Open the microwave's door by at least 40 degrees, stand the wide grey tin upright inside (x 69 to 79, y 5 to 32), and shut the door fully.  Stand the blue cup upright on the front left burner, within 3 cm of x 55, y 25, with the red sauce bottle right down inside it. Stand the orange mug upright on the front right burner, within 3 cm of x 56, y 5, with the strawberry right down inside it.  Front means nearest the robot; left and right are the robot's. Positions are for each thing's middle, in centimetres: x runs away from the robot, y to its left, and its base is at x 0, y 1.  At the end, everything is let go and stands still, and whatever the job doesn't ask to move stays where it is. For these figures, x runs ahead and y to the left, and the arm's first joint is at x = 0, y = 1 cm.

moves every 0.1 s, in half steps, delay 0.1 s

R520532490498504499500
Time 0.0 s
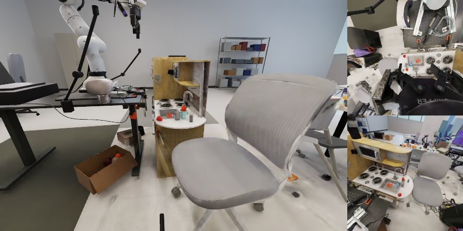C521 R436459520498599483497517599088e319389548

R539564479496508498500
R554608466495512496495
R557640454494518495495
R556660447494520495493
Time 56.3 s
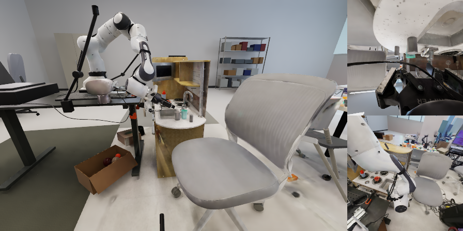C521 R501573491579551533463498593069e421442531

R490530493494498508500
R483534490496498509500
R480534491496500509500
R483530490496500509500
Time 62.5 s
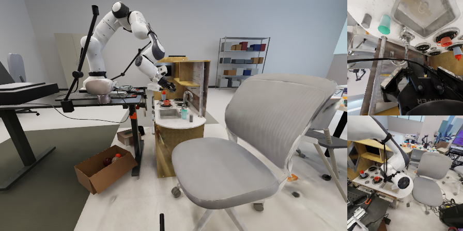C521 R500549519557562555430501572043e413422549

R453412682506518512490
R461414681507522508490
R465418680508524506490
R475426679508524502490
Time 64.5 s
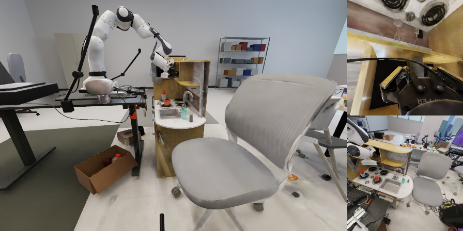C521 R519533604571555544446502584043e398415583

R509500500504504500490
R509500500504504500522
R509500500504504500522
R509500500504502500522
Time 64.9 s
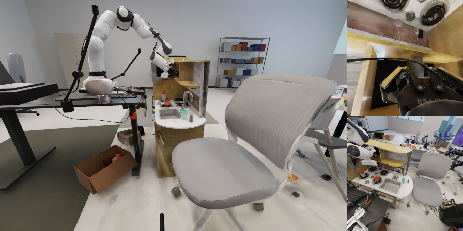C521 R520533604571555544447502585046e398415583

R509500500504502502515
R506502501502502501506
R506502501
R504504502
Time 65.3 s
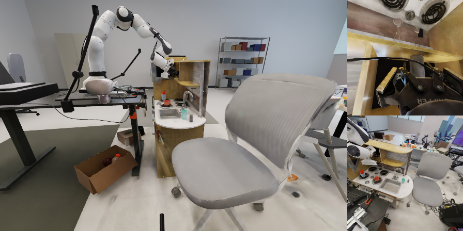C521 R520533604572555543448500585065e398415583

R502504501
hold
hold
hold
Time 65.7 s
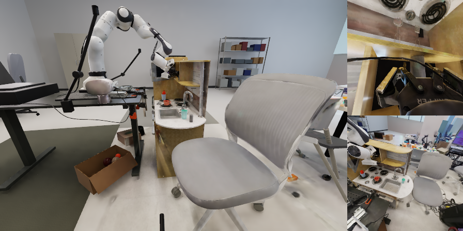C521 R521533604572555543448500585065e399416583

hold
hold
hold
hold
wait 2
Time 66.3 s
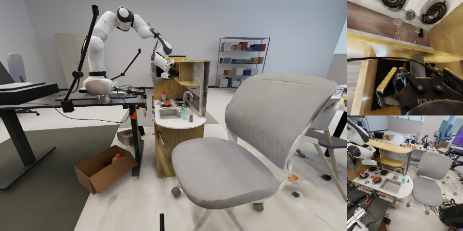C521 R521533604572555543448500585065e398416584

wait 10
R473494483
R447486468
R421476456
R406458451
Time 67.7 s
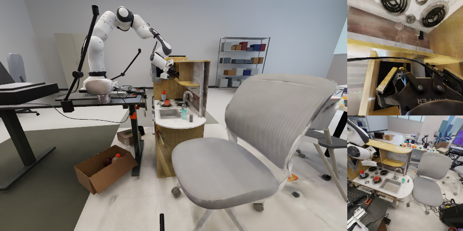C521 R518535601571557542449500586065e397415583

R377440446505488503500
R354428439508480511500
R339422439508470520493
R334416443511466528493
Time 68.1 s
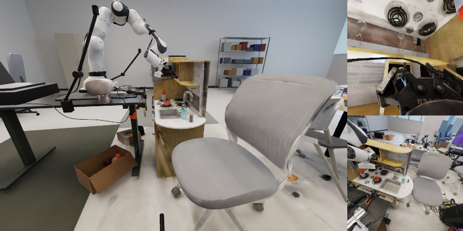C521 R503533592566562543447499585063e390405577

R342416451512464530491
R347420458512464530500
R354426468510464531493
R356432476507466532500
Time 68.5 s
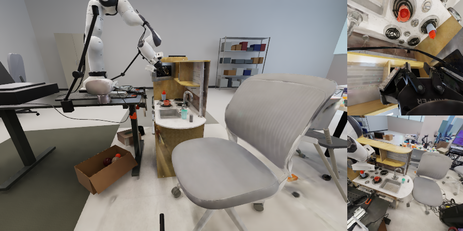C521 R483525581547572552435488575053e378393562

R359436488504468533491
R362438496500468533500
R363438512495470533490
R364440520491472533494
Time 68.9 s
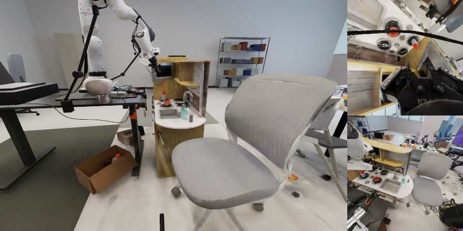C521 R464519578524580555428476565044e365387550

R360438542484476534487
R359440559479478534492
R364440581469484532483
R369442595462490528490
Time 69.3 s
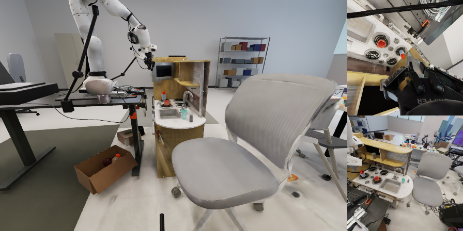C521 R446513584501587549426468559028e351385542

R398448602457504515482
R426454604454514503490
R469462589456524490485
R504470575457532479493
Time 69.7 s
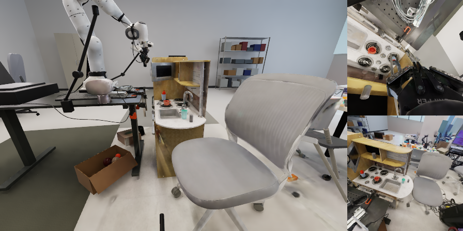C521 R431506603493595530429474565008e341385542

R556476531464534474493
R590480496470532475500
R607488456480522482500
R611496433485514489500
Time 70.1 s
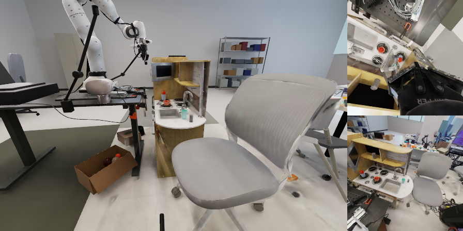C521 R434502610508599514438494578000e338385546

R610502417493512492500
R612502409497512492500
R615502407501512489500
R620502406502512487500
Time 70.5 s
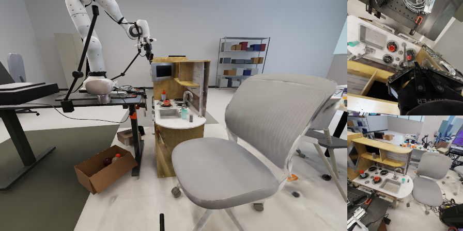C521 R449502598513599511446498584000e344385549

R628500413502514486500
R634500420503514484500
R641502432503514484500
R646504441503516484500
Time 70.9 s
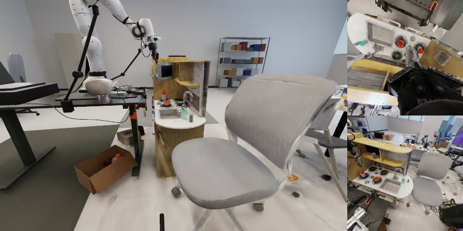C521 R465501586522597512455499590000e351385550

R652504455505516485500
R657504464505516485500
R658504475505516485500
R656506484503516484500
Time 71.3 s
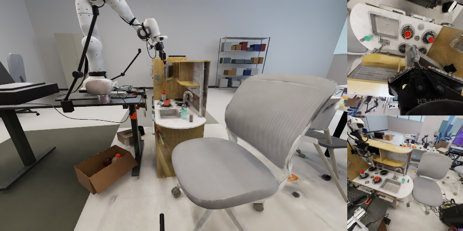C521 R482501579530595512464499593000e362386551

R639506493502514487500
R622506500502512490500
R593504504501508494500
R573502506501506494500
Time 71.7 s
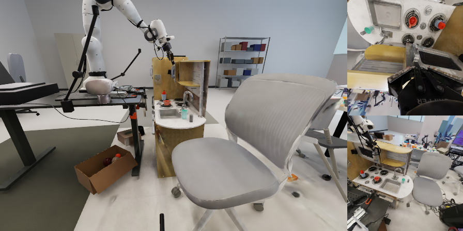C521 R502502577537592511472500596000e375391555

R548500505
R531498504
R521496503
R515496501
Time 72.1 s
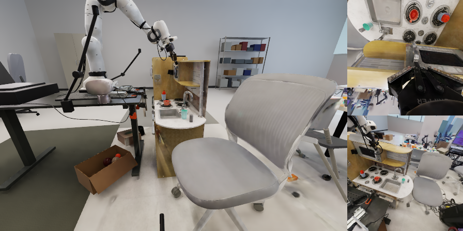C521 R507503577539591511474500597000e380393556

R515496501
R515496501
R476482495501500498532
R434468489501500498532
R417456485501500498540
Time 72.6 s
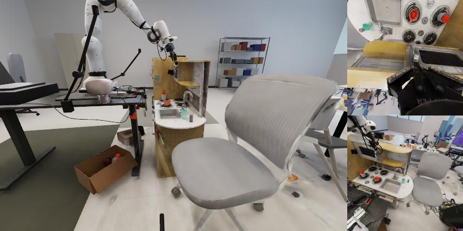C521 R507502578539591511474500597008e379392556

R399450483500500500540
R411462487499500502540
R427476490499498502540
R444492491498498504540
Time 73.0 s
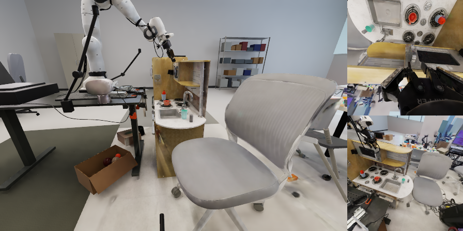C521 R501496577541590511475499597043e372389554

R458502491498498504540
R464504492497498505532
R468504493496498503523
R471500495496498503514
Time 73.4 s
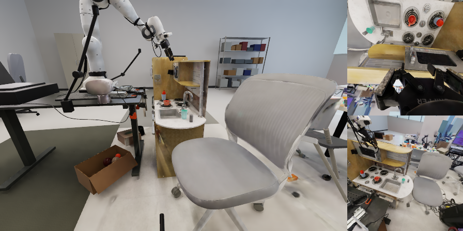C521 R498496576541591511475499597078e368388553

R478496496499500502506
R486496498
R494496499
hold
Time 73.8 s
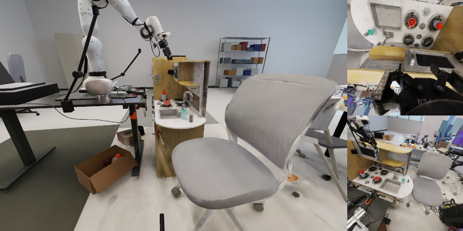C521 R495496575540591511474500597088e366387552

hold
R504504500
R506504501
R506502501
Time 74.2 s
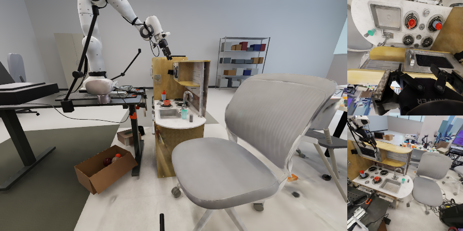C521 R494495575540591511475500597088e365387552

R506502501
R506502501
R506502501
R506502501
R506502501
R506502501
R506502501
R504502500
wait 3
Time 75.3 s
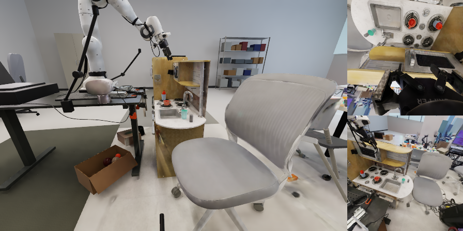C521 R495496575540591511475500597088e366388552

hold
hold
hold
hold
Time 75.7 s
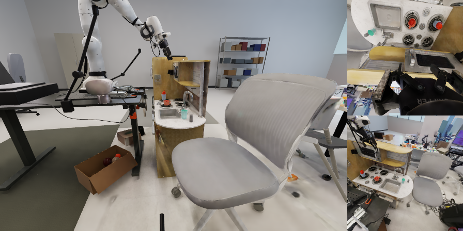C521 R495496575540591510475500597088e366388552

hold
hold
hold
hold
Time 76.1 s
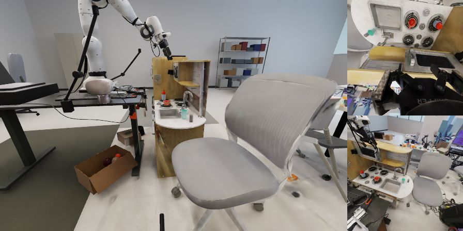C521 R495496575540591510475500597088e366388552

hold
hold
hold
hold
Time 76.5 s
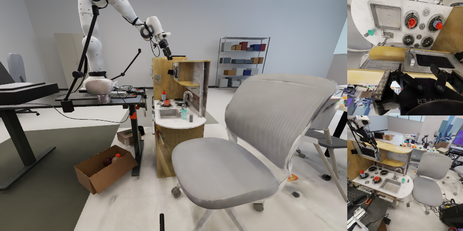C521 R495496575540591510475500597088e366388552

done
